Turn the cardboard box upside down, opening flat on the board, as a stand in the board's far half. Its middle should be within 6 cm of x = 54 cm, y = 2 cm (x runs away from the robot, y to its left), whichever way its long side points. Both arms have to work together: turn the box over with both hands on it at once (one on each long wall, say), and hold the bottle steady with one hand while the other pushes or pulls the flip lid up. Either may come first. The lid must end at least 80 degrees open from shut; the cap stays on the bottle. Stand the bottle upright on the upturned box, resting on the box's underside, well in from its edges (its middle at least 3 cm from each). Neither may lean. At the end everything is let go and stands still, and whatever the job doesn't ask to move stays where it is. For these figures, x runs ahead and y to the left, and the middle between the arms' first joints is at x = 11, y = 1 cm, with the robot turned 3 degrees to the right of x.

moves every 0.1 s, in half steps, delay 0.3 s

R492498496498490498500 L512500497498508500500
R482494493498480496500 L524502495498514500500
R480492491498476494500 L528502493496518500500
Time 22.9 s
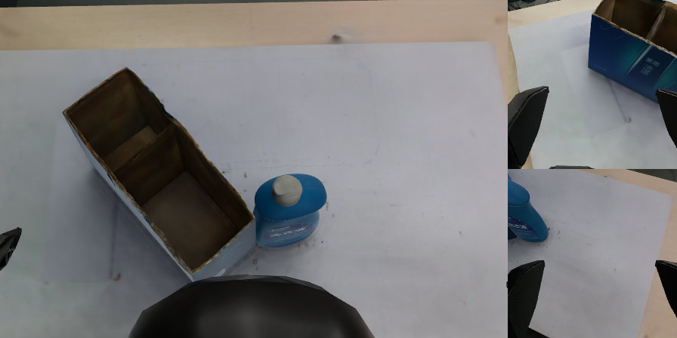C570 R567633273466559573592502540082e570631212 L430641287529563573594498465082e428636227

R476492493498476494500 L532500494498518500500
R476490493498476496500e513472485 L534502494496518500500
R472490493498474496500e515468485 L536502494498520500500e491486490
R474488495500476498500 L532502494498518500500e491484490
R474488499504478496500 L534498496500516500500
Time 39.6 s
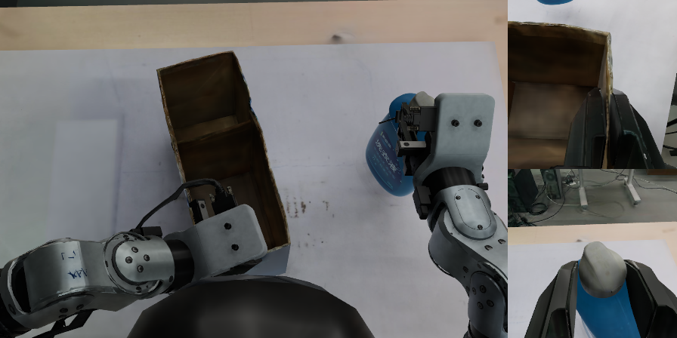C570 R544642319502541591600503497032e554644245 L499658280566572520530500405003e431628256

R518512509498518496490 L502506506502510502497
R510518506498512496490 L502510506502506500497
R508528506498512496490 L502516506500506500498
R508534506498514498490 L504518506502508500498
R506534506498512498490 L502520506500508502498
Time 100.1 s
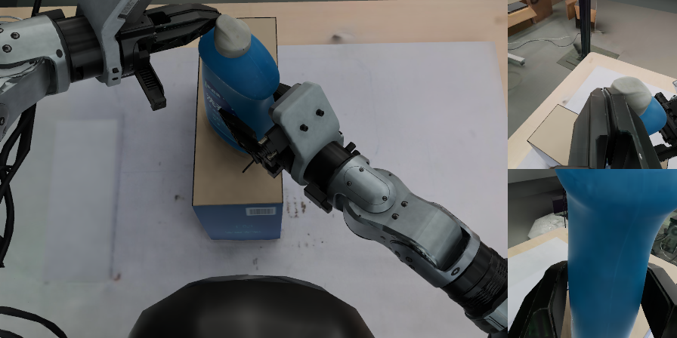C570 R495636318431516570571499570045e562631258 L491610325584531545547500412000e433609267

R500512498 L510480491
R500512498 L511478489502504496500
R500512498 L515476485502506496500
R500512498 L519476483502506496500
R500512498 L527478475502508496500
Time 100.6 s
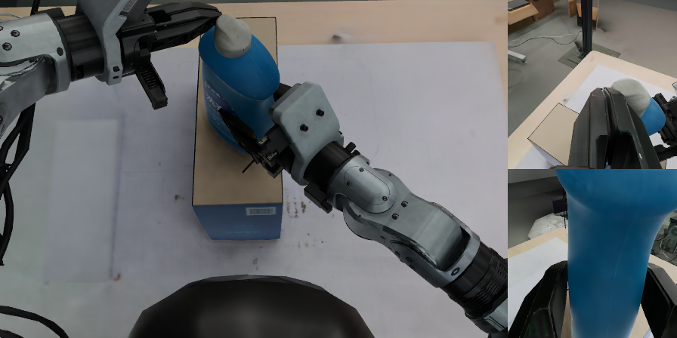C570 R495636318431515571571499570045e562631258 L491609325583532546549500413000e434608267

R500512498 L536480470502508496500
R500512498 L546482462502510496500
R500514498 L550484456502512496500
R500516496496498496490 L557490451502514496500
R498518496496498496490 L557498449500514496500
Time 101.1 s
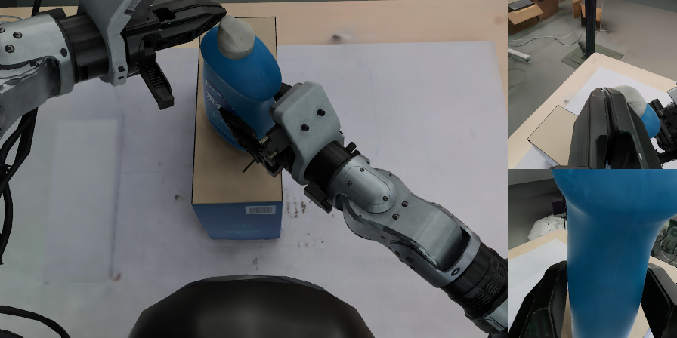C570 R495635318431514571572499570045e562631258 L492607324581532549552500414000e434608267

R496518494494498494490 L526494459498514498500
R496520494494498494490 L491492472496514500500
R498520496494498496490 L449486487e479494479
R500516496494498498490 L430476488e471492471
R500516496494498496490 L431476486
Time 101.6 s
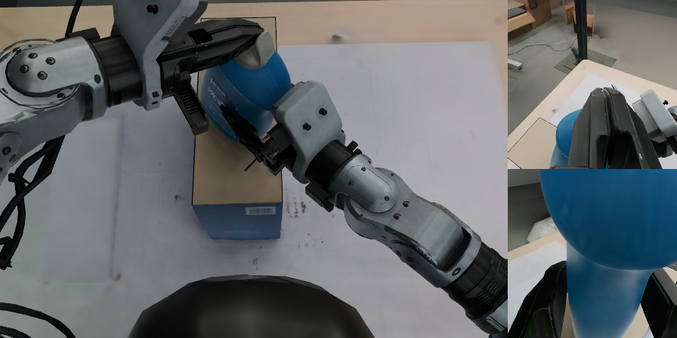C570 R495635318431514571572498570045e562631258 L500604316585530544546500411000e434608267

R500516496494498496490 L448482489
R500516496494498496490 L460484492
R500516496 L462490494
R500516496 L462492496
R500516496 L468492496
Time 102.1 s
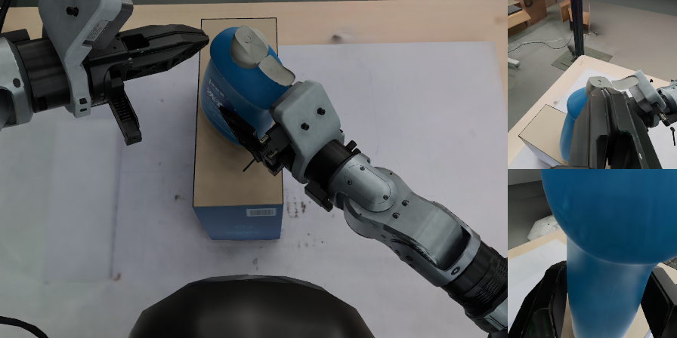C570 R495635318431514571571498570045e562631258 L489600312585530542544500410000e429606262

R500516496 L474492497
R500516496 L478496499
R500516496 L480498501
R500516496 L480496501
R500516496 L480496501
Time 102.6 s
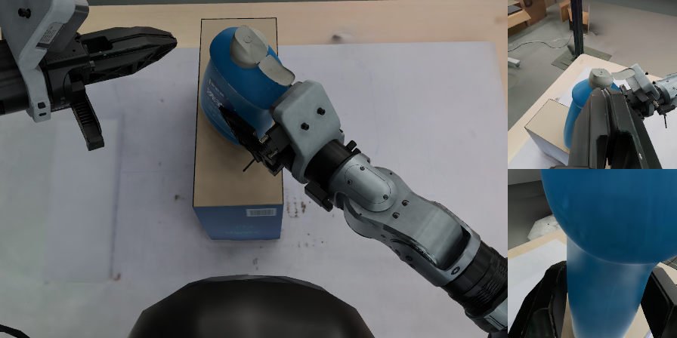C570 R495635318431514571571498570045e562631258 L483598311586530542544500410000e427605259

R500516496 L480498501
R500516496 L484500503
R500516496 L488500503
R500516496 L490500505
R500516496 L492502506
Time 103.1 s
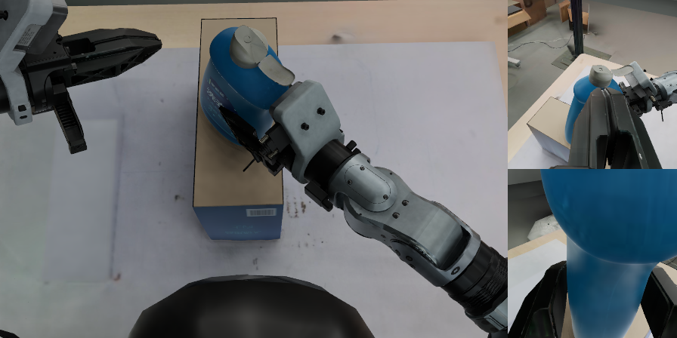C570 R495635318431514571571498570045e562631258 L480597310586530542544500410000e426604257

R500516496 L492502506
R500516496 L492502504
R500516496 L492502504
R500516496 L494502504
R500516496 L494500504
R500516496 L494502504
R500516496 L494502504
R500516496 L494502504
R500516496 L494502504
R500516496 L494502504
R500516496 L494502504
R500516496 L494502504
R500516496 L496500504
R500516496 L496500502
R500516496
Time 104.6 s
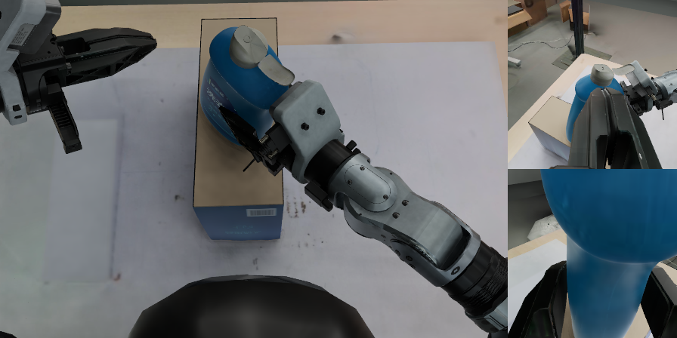C570 R495635318431514571571498570045e561631258 L479597310585530542545500410000e426604257

R500516496
R500516496
R500516496
R500506496494500496490
R500498496492500494490
R500496496485500487490
R500494496481498485490
R500498496483498485490
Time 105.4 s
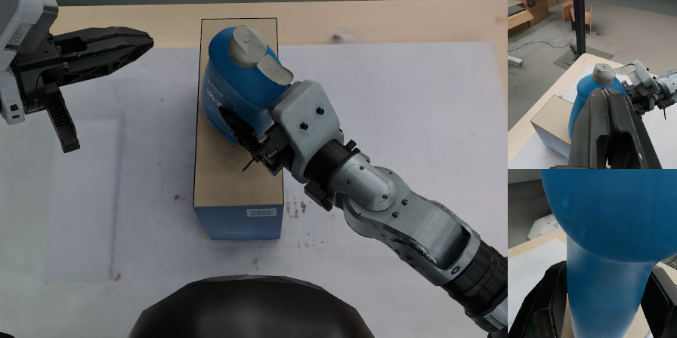C570 R495635318431516571571498570045e561631259 L479597310585530543545500411000e425604257

R502498498487500489490
R502498500490500492490
R502500500494500496490
R502504502
R504506502
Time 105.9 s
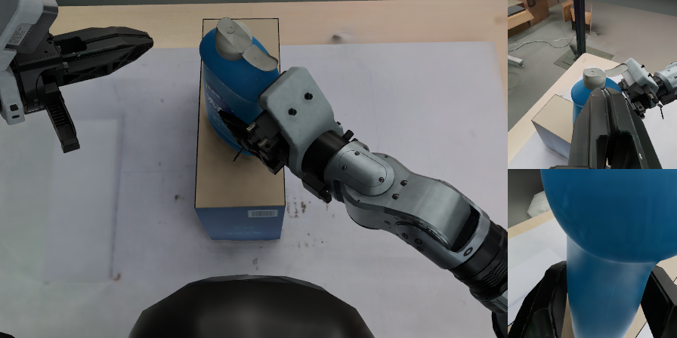C570 R495635318433532567570498571045e561627262 L479597310585530543545500411000e425604257

R504510502
R502508500
R502508500
R504508500
R504508500
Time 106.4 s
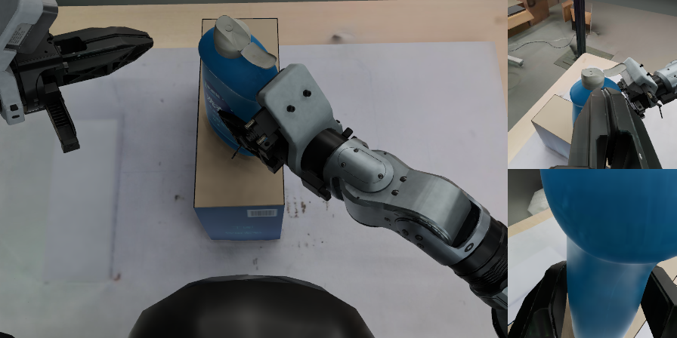C570 R495636318433533567570499571045e561626263 L479597310585530543545500411000e425604257

R504508500
R504508500
R504508500
R504506500
R504506500
R504506500
R502506500
R504506500
R502506500
R504506500
R504506500
R504506500
R504506500
R504506500
R502506500
R502506500
R502502500498502498533
R502500500498502498533
R510496493500500500527
R511472489506500508508
R513468481508498508500
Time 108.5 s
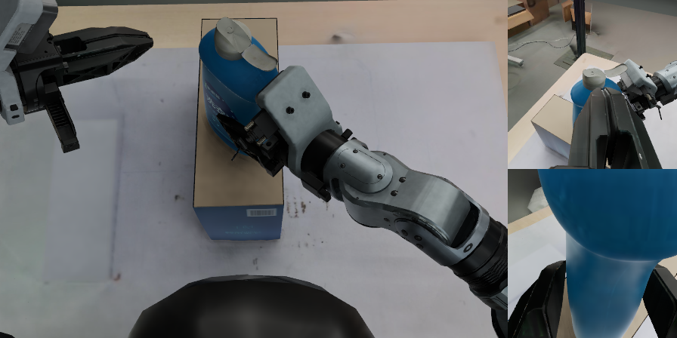C570 R496638318434536566570498571060e561626263 L479597310585530543545500411000e425604257

R509464478509498510500
R511466481510498508500
R503466488509498510500
R501464490507498510500
R503466488507498510500
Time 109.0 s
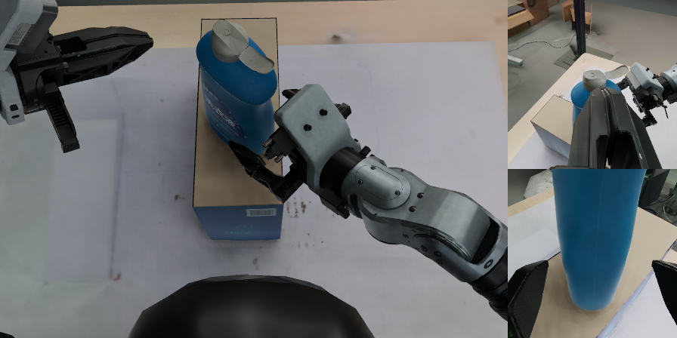C570 R500640314436540566571498570077e565626260 L479597310585530543545500411000e425604257

R507468486508498508500
R507468486508498508500
R505466488508498508500
R503468490508498508500
R500468492508498508500
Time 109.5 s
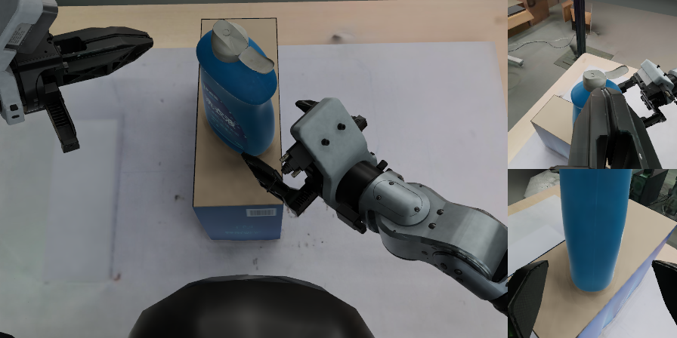C570 R504640310436539566571498570077e569625255 L479597310585530543545500411000e425604257

R500470492508498508500
R500470494508498508500
R498472494508498508500
R498472496508498508500
R498472496508498508500
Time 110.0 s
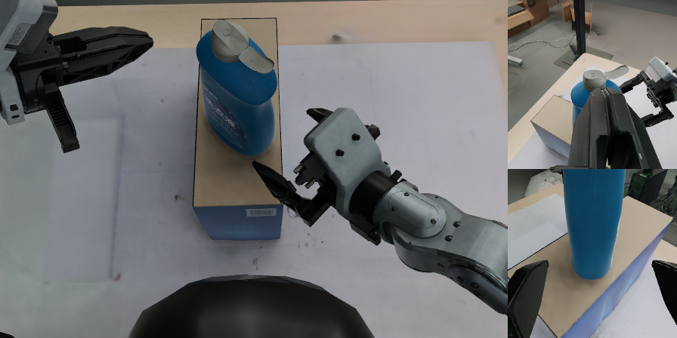C570 R507639308436539566571498570077e571624253 L479597310585530543545500411000e425604257

R498472496508500508500
R496472496508498508500
R496472496508498508500
R498472498508498506500
R498472498508500506500
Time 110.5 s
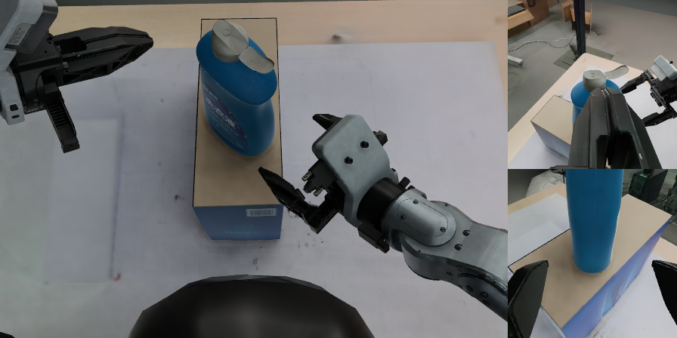C570 R508639306435539566571499571077e573624250 L479597310585530543545500411000e425604257

R498472498508500508500
R498474496508500508500
R500474498508498508500
R498474496508498506500
R496474500508498506500
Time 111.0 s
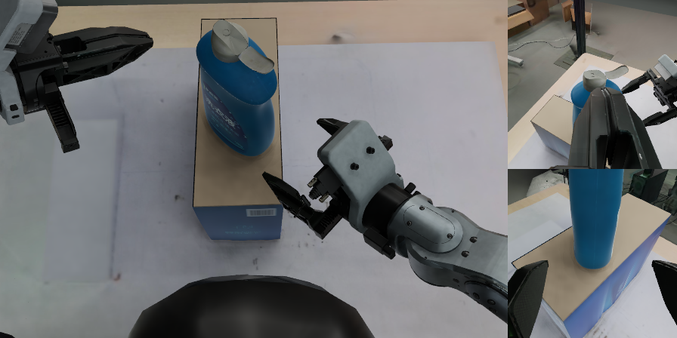C570 R509639304435538566571499570077e574623249 L479597310585530543545500411000e425604257

R494474502508498506500
R494476504508500506500
R494476504508500506500
R494476504508500508500
R494476502506500508500
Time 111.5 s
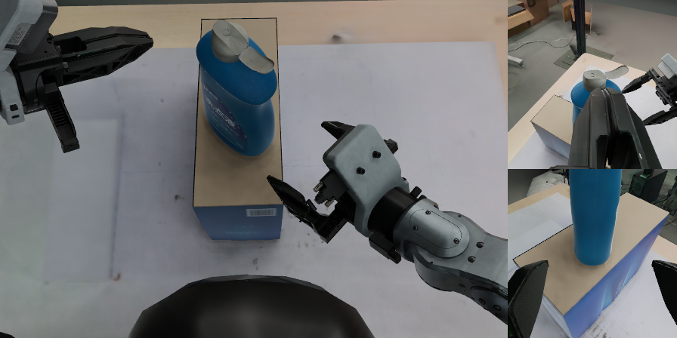C570 R510638304435538566571498571077e575622248 L479597310585530543545500411000e425604257

R494476504508500506500
R492476504508498506500
R492476504508498506500
R492476504506498506500
R494476504506500506500
R494478504506500506500
R494478504508500506500
R494478504508500506500
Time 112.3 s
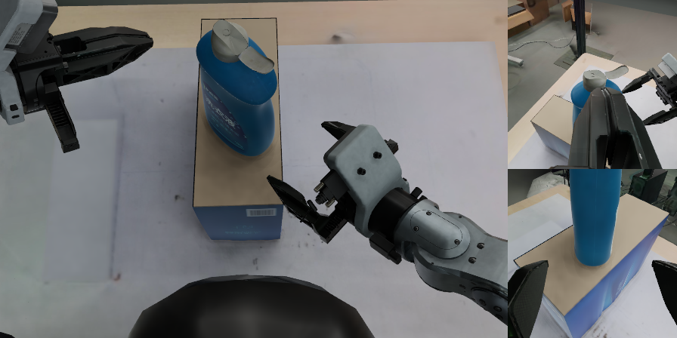C570 R510638304435538566571499571077e575622247 L479597310585530543545500411000e425604257

R494478504508500506500
R494476504508498506500
R494476504508498506500
R494476504508500506500
R494476506508500506500
R494478506508500506500
